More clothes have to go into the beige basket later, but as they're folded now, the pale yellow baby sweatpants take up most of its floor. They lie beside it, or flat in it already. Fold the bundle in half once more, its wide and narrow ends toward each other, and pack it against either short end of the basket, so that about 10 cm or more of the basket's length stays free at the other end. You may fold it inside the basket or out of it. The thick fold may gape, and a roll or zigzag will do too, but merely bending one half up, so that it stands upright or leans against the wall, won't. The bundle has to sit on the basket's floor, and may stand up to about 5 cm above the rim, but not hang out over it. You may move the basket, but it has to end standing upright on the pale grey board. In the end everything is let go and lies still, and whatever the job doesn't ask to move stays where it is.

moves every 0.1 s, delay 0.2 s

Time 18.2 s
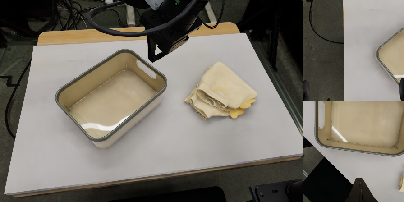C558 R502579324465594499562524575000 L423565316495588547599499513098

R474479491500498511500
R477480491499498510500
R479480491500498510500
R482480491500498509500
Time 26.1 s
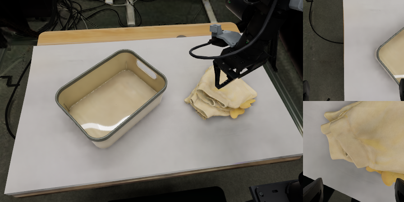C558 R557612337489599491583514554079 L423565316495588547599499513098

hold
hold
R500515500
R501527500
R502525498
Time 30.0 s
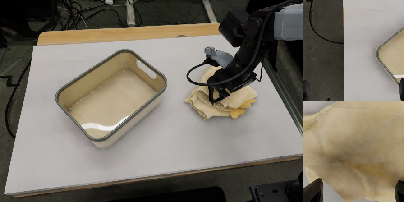C558 R558630337489599493582513555079 L423565316495588547599499513098

R503512492498500499460
R505512492498500498460
R504512492497500498460
R504511492497500498460
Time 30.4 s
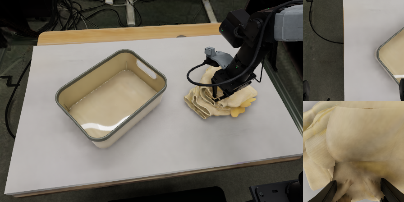C558 R558630337487599494582514555046 L423565316495588547599499513098

R504511492496500497490
R504511492496500497490
R504511493496500497490
R504511493496500498490
R504511492496500498490
R504511492496500497490
R504511492496500497490
R504511492496500498490
R504511493496500497490
R504511492496500497490
R504511492496500497490
R504511492496500498490
R504511492496500498490
R503505495496500497490
R501499498496500497490
R501492500497500498490
R500486501
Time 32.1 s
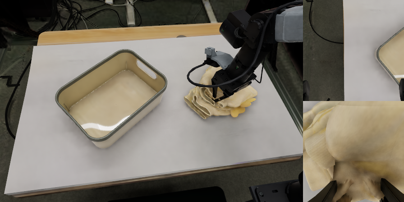C558 R558630337487599494582514555046 L423565316495588547599499513098

R499479502
R498473505
R496469509503500501490
R496467510504500501490
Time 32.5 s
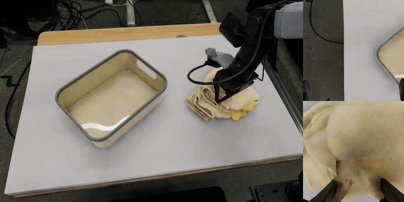C558 R559628335490599488583515554045 L423565316495588547599499513098

R495472510505500502490
R495479510506500502490
R496483509505500502490
R496483508505500502490
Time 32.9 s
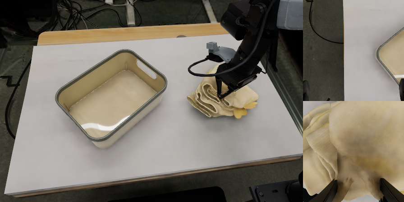C558 R559624336491599487583515554045 L423565316495588547599499513098

R496483508505500502490
R496483508505500502490
R497486506505500502465
R498490503504500501500
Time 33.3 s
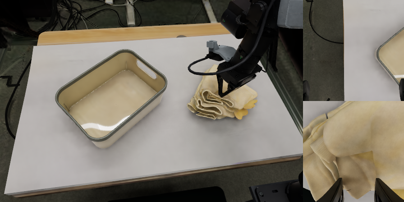C558 R559622337490599488583514554003 L423565316495588547599499513098

R498493502
R499496501
hold
hold
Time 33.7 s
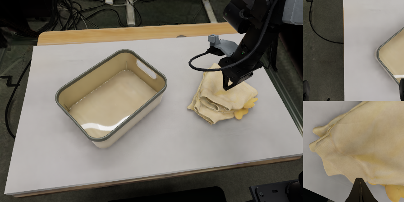C558 R558620338489599492582514555000 L423565316495588547599499513098

hold
hold
hold
hold
